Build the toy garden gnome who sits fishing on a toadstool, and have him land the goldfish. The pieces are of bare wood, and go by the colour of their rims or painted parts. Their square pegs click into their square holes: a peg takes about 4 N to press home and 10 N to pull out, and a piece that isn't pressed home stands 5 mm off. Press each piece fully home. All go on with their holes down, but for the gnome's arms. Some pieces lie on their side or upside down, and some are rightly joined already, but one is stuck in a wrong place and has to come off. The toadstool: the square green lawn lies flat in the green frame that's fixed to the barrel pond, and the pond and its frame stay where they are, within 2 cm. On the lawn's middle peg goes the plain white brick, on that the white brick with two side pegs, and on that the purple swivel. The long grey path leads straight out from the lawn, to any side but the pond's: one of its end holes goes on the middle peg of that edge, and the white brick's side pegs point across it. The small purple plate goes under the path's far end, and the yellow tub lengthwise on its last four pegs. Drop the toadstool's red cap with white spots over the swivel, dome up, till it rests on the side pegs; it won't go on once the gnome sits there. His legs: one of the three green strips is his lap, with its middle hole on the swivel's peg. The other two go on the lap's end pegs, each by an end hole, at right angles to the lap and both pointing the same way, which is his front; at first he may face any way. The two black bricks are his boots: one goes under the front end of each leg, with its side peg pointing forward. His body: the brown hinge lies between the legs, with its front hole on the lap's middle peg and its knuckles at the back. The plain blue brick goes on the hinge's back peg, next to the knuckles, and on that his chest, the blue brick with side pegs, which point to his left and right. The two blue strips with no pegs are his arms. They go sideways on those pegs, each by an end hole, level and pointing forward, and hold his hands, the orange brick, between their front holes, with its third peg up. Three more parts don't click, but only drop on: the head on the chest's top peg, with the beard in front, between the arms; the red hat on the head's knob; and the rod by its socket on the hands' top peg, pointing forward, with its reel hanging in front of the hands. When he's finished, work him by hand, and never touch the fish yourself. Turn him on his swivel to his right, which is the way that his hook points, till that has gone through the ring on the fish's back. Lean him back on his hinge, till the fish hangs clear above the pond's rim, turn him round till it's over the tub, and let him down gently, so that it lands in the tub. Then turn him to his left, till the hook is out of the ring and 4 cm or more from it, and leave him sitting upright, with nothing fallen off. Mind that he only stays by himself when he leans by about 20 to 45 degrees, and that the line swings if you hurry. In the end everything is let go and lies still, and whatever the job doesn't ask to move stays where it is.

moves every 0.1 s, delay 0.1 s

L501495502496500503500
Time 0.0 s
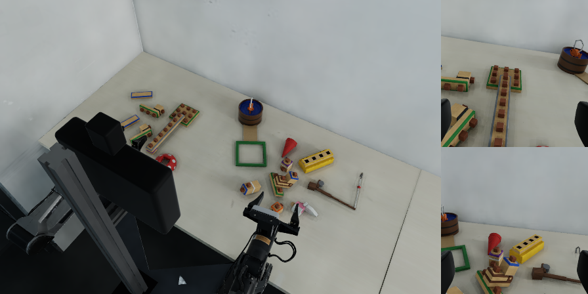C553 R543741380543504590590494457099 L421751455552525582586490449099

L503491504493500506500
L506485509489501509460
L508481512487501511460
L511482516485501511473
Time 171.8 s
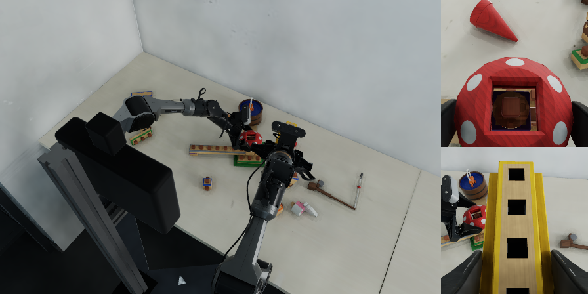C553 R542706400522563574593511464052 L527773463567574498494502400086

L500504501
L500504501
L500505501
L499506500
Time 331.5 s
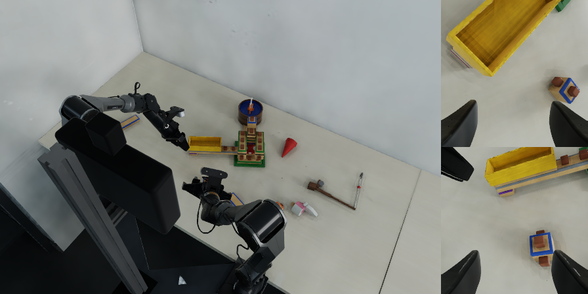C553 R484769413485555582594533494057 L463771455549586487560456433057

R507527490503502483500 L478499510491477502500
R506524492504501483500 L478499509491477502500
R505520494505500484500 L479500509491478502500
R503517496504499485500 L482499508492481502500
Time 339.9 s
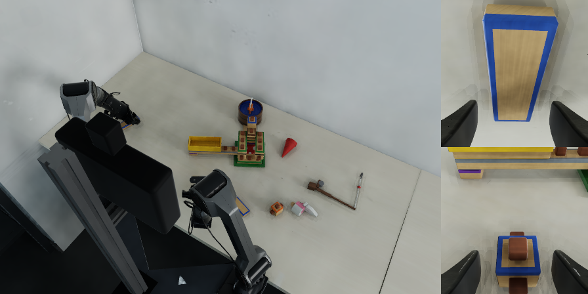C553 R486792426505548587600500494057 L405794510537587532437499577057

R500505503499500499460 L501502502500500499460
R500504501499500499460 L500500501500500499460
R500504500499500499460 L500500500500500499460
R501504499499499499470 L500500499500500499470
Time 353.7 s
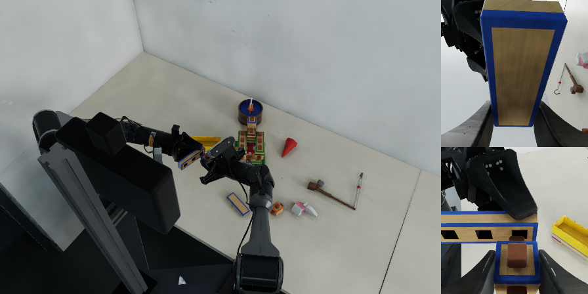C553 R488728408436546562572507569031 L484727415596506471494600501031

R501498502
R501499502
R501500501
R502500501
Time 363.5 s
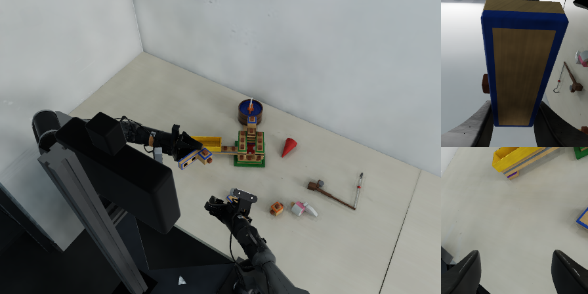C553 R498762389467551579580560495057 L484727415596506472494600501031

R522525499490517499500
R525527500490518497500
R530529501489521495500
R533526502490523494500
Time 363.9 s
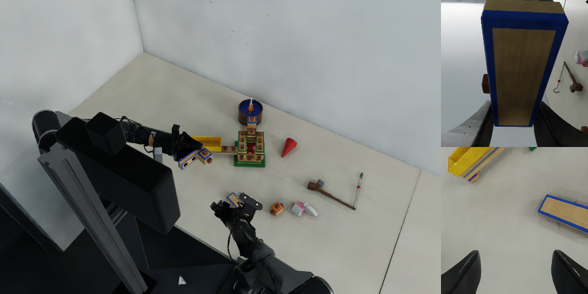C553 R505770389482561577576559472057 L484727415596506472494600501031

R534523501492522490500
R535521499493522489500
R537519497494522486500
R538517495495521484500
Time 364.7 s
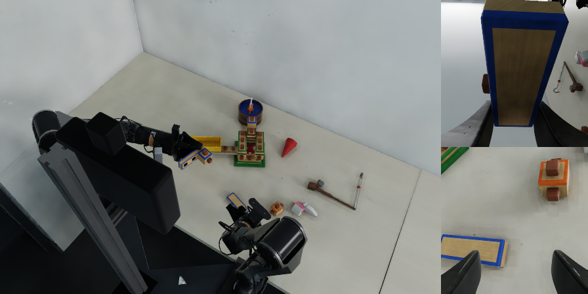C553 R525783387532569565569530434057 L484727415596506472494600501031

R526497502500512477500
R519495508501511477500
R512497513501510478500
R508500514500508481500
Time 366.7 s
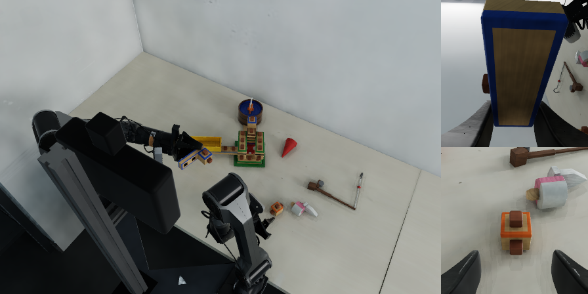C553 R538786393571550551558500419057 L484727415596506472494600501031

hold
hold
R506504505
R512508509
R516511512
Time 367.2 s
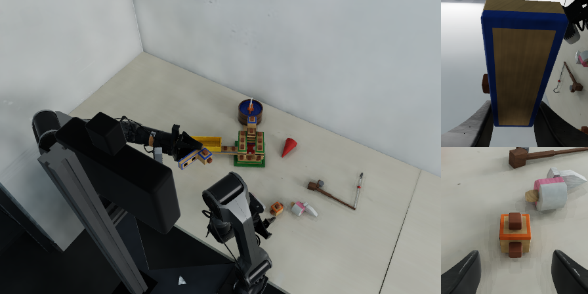C553 R539787393571549550558500418057 L484727415596506472494600501031

R516512514
R514511513500499500500
R513510513
R512509512
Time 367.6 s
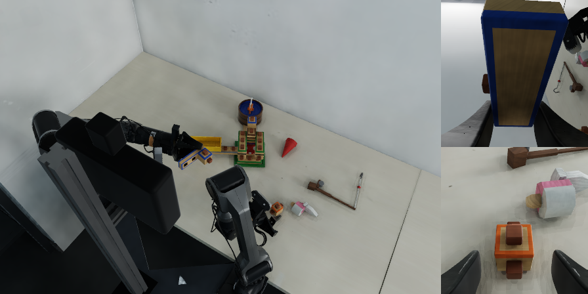C553 R545791397571549550558499418057 L484727415596506472494600501031

R512508511
R509506508
R505503505
R502501503501500500460
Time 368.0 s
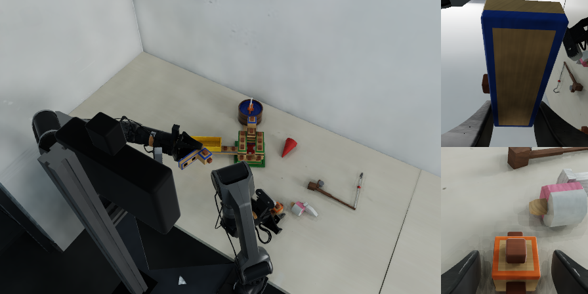C553 R549793400571550550558499418057 L484727415596506472494600501031

R501500501501500499460
R500500500500500499460
R500500500500500500470
R499500500500500500470
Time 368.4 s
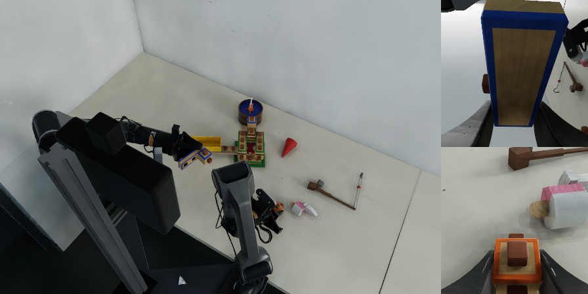C553 R549794401571549550558499418031 L484727415596506472494600501031

R499500500500500500470
R499496500
R499491500
R499481499
R500474498
R500481498
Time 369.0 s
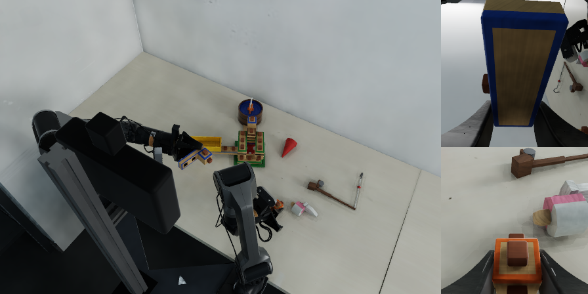C553 R549790402571548551558501419031 L484727415596506472494600501031

R500492497
R500499496
R500501496
R499500496
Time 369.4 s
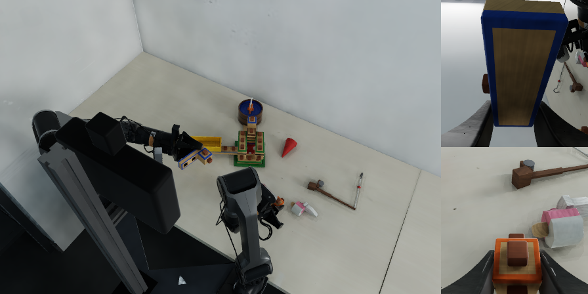C553 R549786402571548551558500419031 L484727415596506472494600501031

R499500497
R500500497
hold
hold
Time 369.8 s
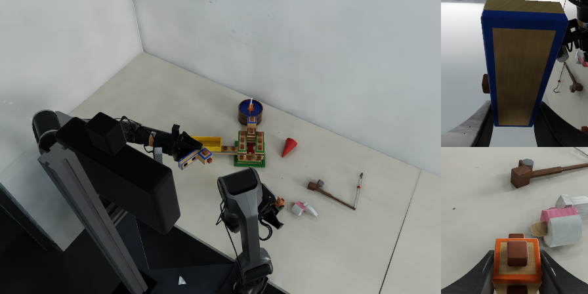C553 R549786402571548551558501418031 L484727415596506472494600501031

hold
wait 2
R499490500501500501490 L498508500497500504490
R498480500501499502490 L497515501493500508490
R493475500502497507490 L495520502490500511490
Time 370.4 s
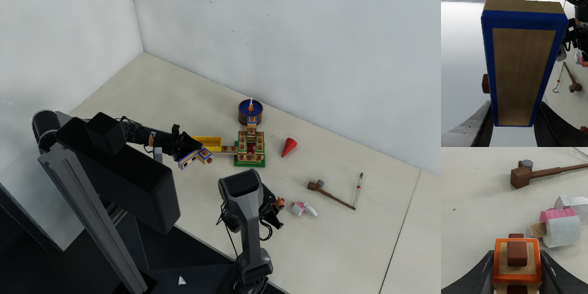C553 R549784401571549551558502418031 L484728416596507472493600500031

R489477499503494512490 L494523502490500513490
R482481500503490516490 L493525503490500514490
R477485502502487517490 L493526503490499515490
R472487504502484516490 L492526504490498515490
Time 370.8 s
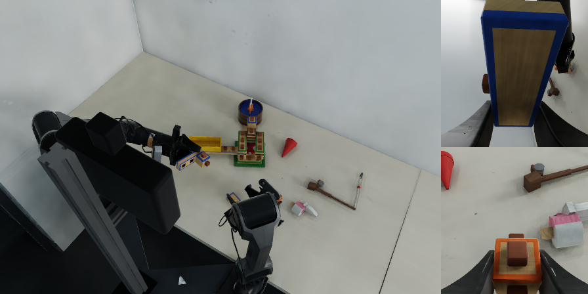C553 R544776401559556558563513423031 L481733416595515471481598488031

R469487505502482515490 L492527504490498515490
R467485506502480513490 L494520504493498511490
R465483507503479512490 L497513503497499507490
R464481507504478510490 L499508502499499504490
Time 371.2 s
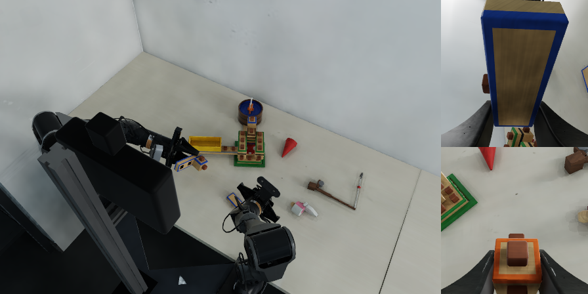C553 R534771402536562570573527438031 L479739417593523470470593478031

R463479507505478509490 L500507502500499503490
R462477506505477507490 L500506502
R462474505506476505490 L500506503
R462472504507476504490 L500505502
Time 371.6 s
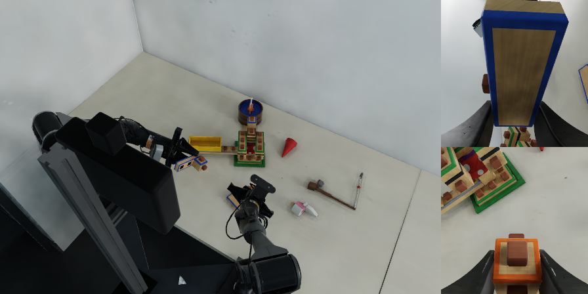C553 R523766403511562578583538458031 L479739417593524470469592477031

R462471502508476503490 L500504501
R462470500509476503490 L500502500
R463469499509476502490
R464469497509476500490
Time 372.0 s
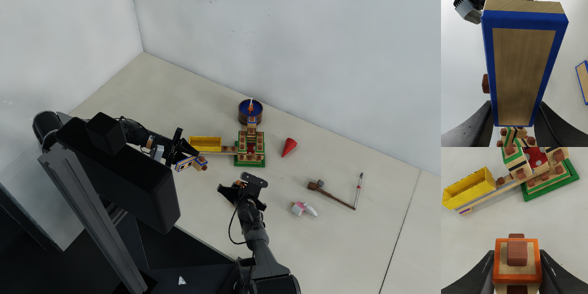C553 R511758402488555582588544483031 L479740417592525471468592477031

R464469495509475499490
R465470493509475498490
R465471491509475498490
R466471490510475498490
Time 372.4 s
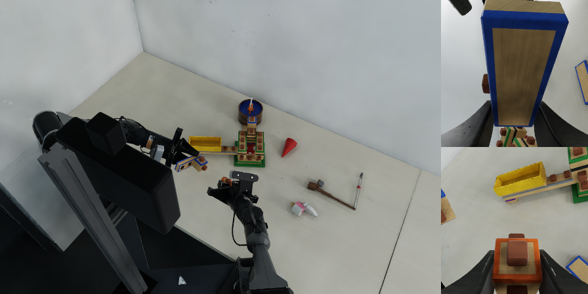C553 R500750400466548581589545511031 L479740417592525471468592477031

R467472489510476497490
R468473488509476498490
R470473488509476498490
R471475489508475499490
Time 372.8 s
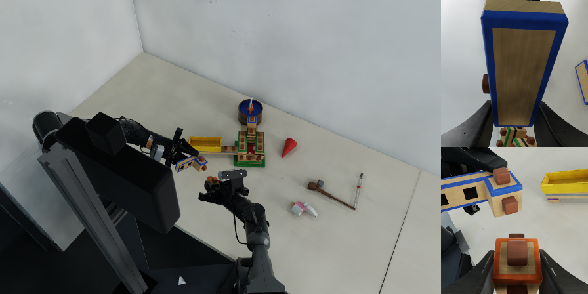C553 R490743396446542573583541537031 L479740417592525471468592477031

R472477490507476499490
R481484494504483499490
R484490502501486500490
R486494507499488500490
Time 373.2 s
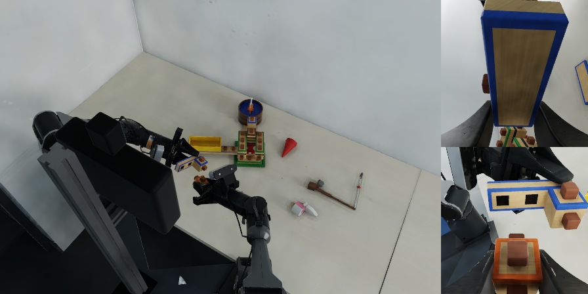C553 R482737393431538562572537558031 L479740417592525471468592477031

R486495509499489501490
R487495508499491501490
R490495506500494501490
R491495506500496501490
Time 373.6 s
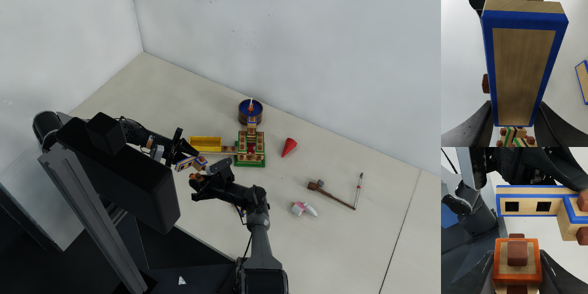C553 R479737395426539554567537565031 L479740417592525471468592477031

R492495507
R492495509
R493495510
R494495511
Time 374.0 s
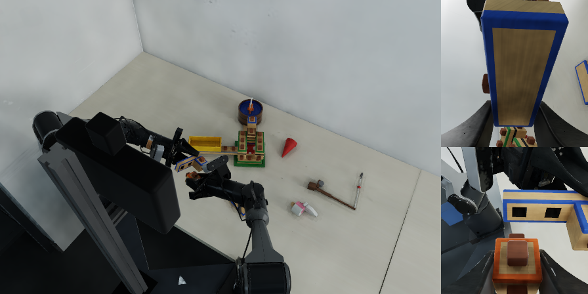C553 R476736396424539551564538567031 L479740417592525471468592477031

R496496509
R498496507
R499497506
R499496505
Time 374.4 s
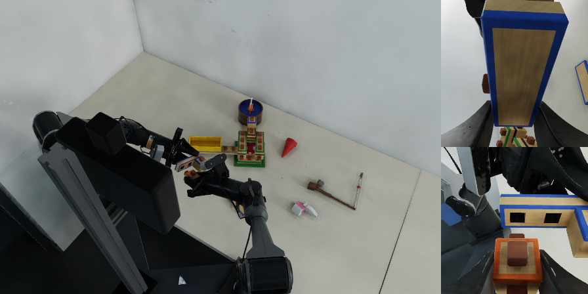C553 R475737398424540551565538566031 L479740417592525471468592477031

R499496505
R499496505
R499497504
R499499502
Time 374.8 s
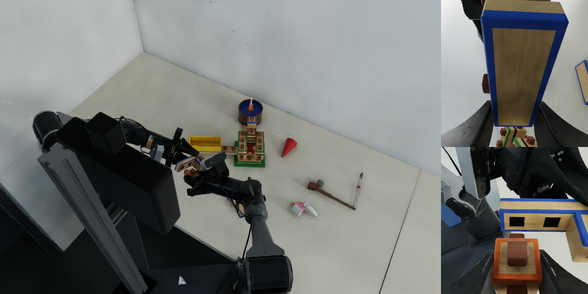C553 R475736398424539551564538566031 L479740417592525471468592477031

hold
hold
hold
R498499502
R496497504
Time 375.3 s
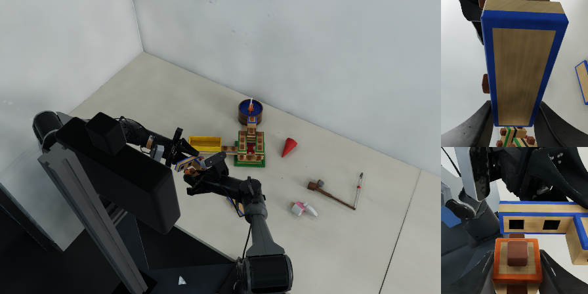C553 R475736399424539552564538566031 L479740417592525471468592477031

R497497504
R497498504
R497500503
R497500503
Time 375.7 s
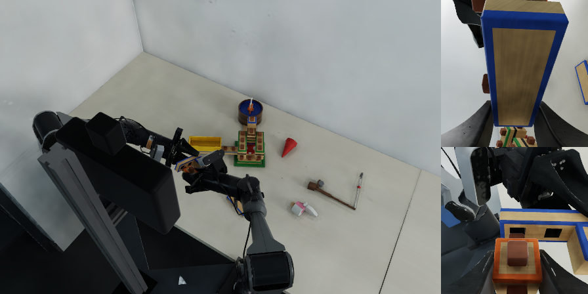C553 R473735400424539552564537567031 L479740417592525471468592477031

R498500503
hold
hold
hold
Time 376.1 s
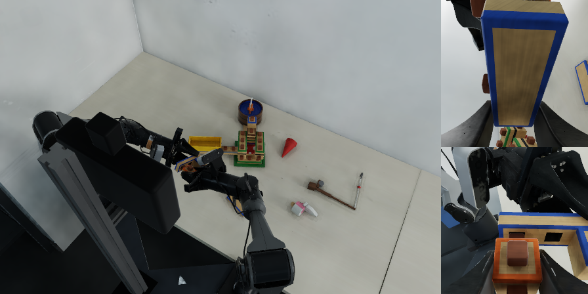C553 R473735401424539552564538567031 L479740417592525471468592477031

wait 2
R499500500
R499500501
R499500502
R498500502
R498500502
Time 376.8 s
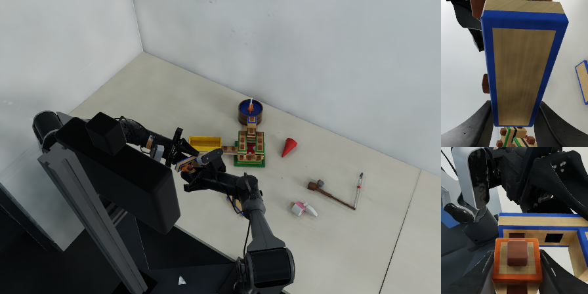C553 R472735401424539551564538566031 L479740417592525471468592477031

R498499502
R498499502
R498499502
R499499501
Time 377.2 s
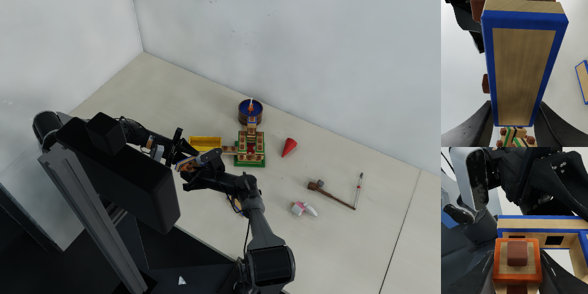C553 R472735402424539551565538566031 L479740417592525471468592477031

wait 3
R498498502 L500500499
R497498503501500501490 L500500498
R497496505 L500499496500502500490
R496494506501501502490 L500498494
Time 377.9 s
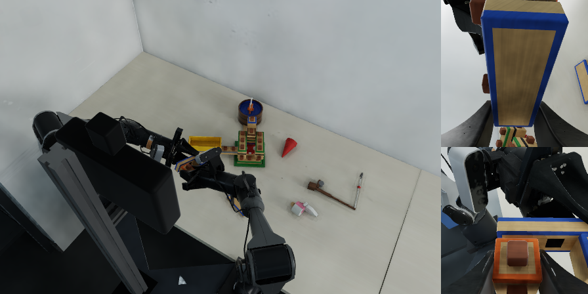C553 R471735402424539552565539566031 L479741418592526472468592477031

R497493506 L500498492500504499490
R498492506502502502490 L500498491500504499490
R499492504501502501490 L500497491501504499490
R499492504500503500490 L500497491500504499490
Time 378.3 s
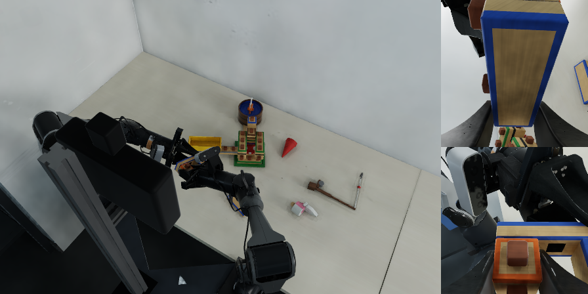C553 R470735403424539552565539565031 L479741418592526471467592477031

R500492504502501502490 L500497491500504499490
R500492504505499504490 L500497491500504498490
R500492503505500504490 L500497491501504498490
R499492502503502502490 L500497491501504498490
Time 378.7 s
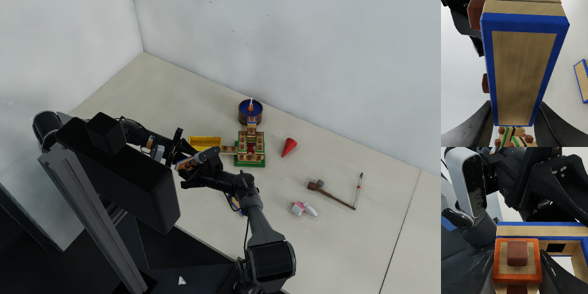C553 R470736403424539552565540565031 L479741418592526472467592477031

R500491503501501501490 L500497491500504498490
R501491504500499500490 L500497491499504498490
R500490503501500501490 L500496491499504498490
R499491502 L500496492499504499490
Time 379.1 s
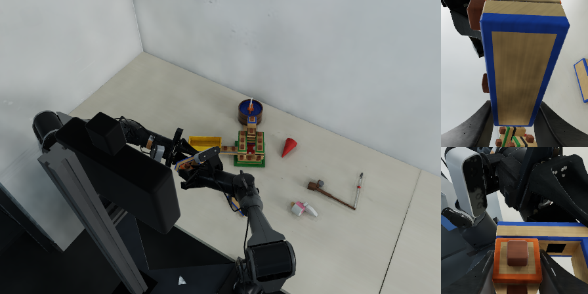C553 R470736403424539552565539565031 L479741418592526472467592478031

R499494501 L499498495500502499490
R500496499501500501490 L499498498
R501498498501500500490 L499498501500500499490
R501498498 L500498501
R501498498
R501498498
R500498498
R500498498
R501498498
R501498498
R500498498
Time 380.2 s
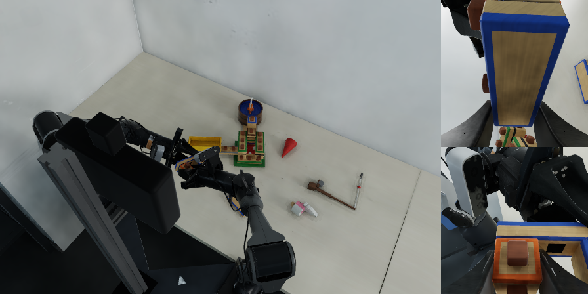C553 R470735403424539552565539566031 L479741418592525471468592478031

hold
L500501502
L500501502
L500501502
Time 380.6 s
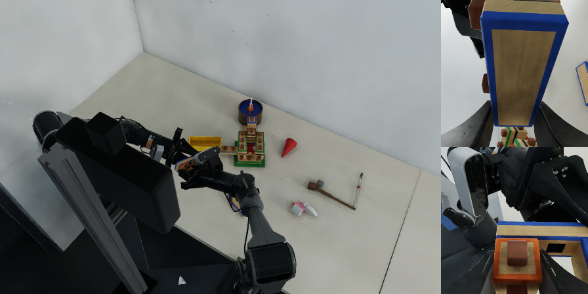C553 R470735403424539552565539566031 L479740417592525471468592477031

L500501502
L500501502
R500500500500499500519 L500501502
R500500500500499500519
R500500500500500500516
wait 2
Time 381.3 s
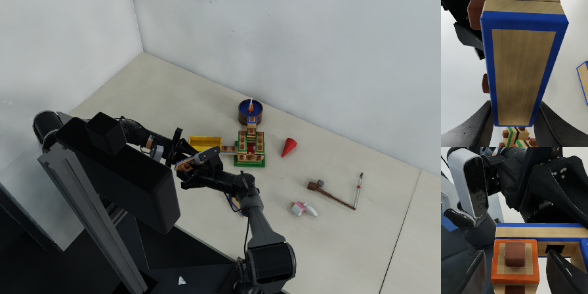C553 R470735403424538552564539566048 L479740417592524470469593479031

hold
hold
R509497494
R519492488
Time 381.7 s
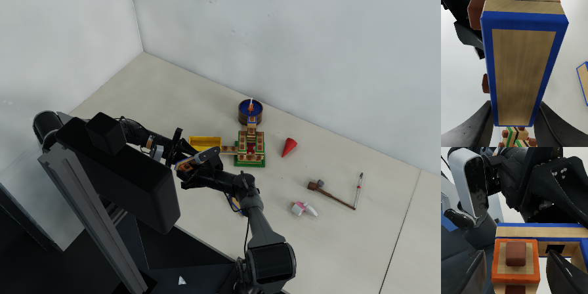C553 R471734403424538552565539566048 L479740417592524470469592478031

R528487484497502500500
R531486482493504502500
R526492488487508504509
R521496495483511506509
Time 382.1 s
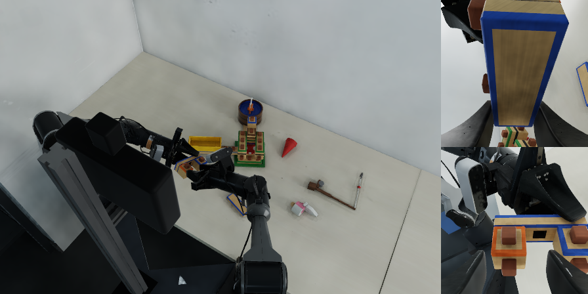C553 R480730399425538554567541562050 L479740417592524470469592478031

R517502501480513507505
R516505504480514508500
R515506505480515508500
R515507505481515508500
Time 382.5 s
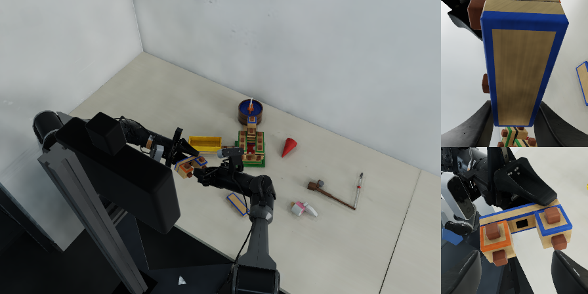C553 R485730399430544556570558542056 L479740417592525471468592478031

R515508506481516509500
R515509507481516509500
R516510507481517509500
R516511508481517508500
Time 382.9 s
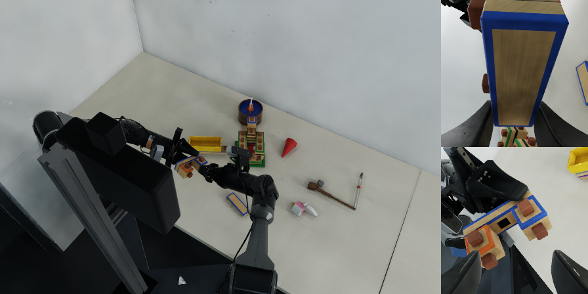C553 R489732400434548558568571518056 L479740417592525471468592478031

R516513508481518509500
R517513509482518509500
R518513509482519509500
R517515508482519509500
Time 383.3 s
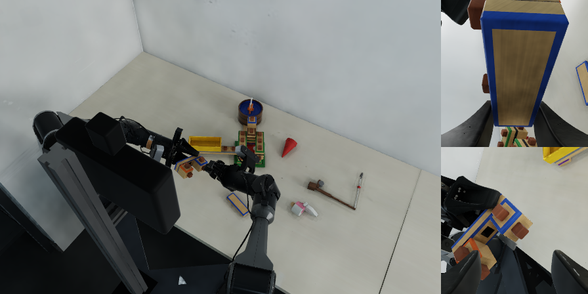C553 R493734401439553559561579492056 L479740417592525471468592478031

R517516508482519509500
R517516508482519509500
R518517508482519509500
R518518507482519509500
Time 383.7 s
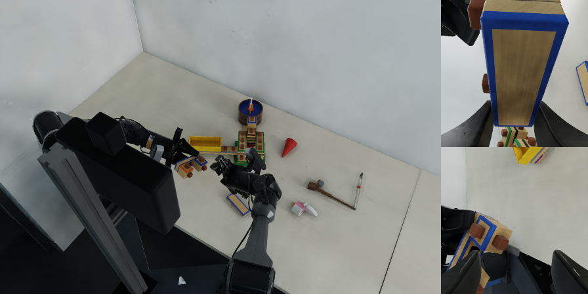C553 R497738402444558559548581466056 L479740417592525471468592478031

R517518507482520509500
R517518506483520509500
R517518506483520509500
R517519505483520509500
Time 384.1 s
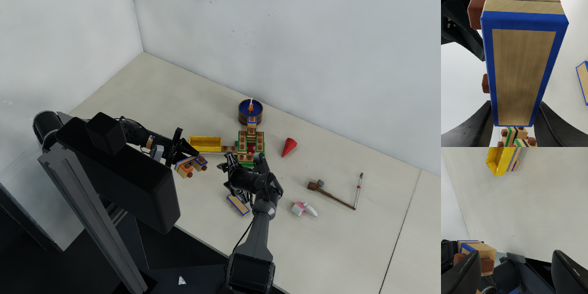C553 R501742403449564558531576443056 L479740417592525471468592478031

R517520504483520509500
R517520504484521509500
R516521503484521509500
R516522503484521509500
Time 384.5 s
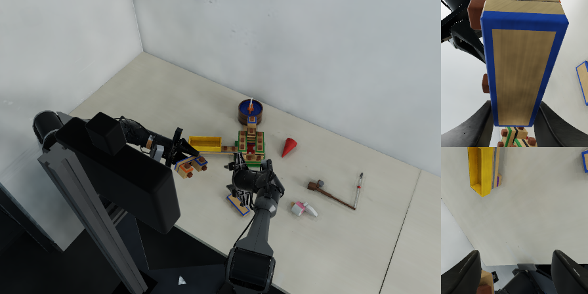C553 R505746404454568557509568427056 L479740417592525471468592478031

R516523502484521509500
R516523502484521509500
R516524501484521509500
R515524500484521509500
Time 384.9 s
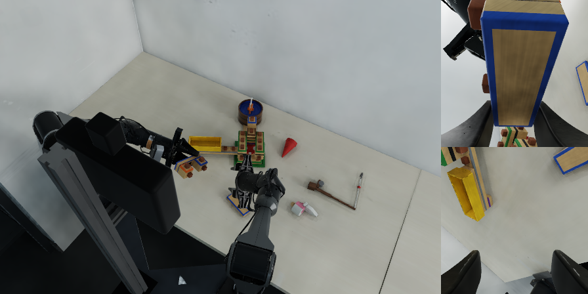C553 R508751405459572555486555417056 L479740417592525471468592478031

R515525499484522509500
R514525499484522509500
R514526498484522509500
R513526498485522508500
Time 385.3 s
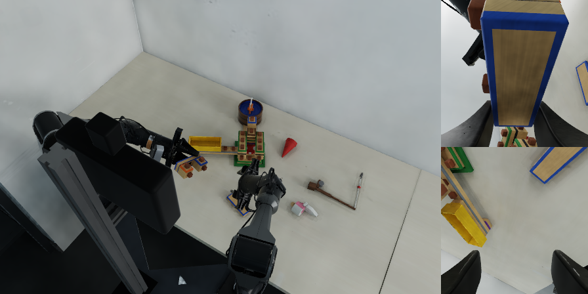C553 R511757405462577552462538416056 L479740417592525471468592478031

R513527497485522508500
R512528496485521508500
R510529495484521508500
R510531493484521508500
